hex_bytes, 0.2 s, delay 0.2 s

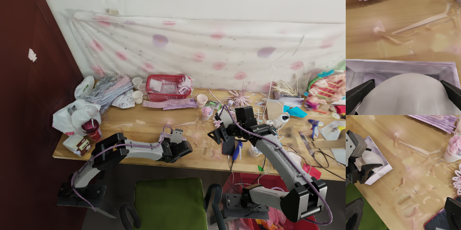R 229 772 452, -50 74 45, 74 11 66, 89. L 40 941 474, 14 63 77, 98 3 -20, 70. Camera 997, 2 82 57, 100 -3 0

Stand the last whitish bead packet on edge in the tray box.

8008008008008008000009327946737C782A7C7323
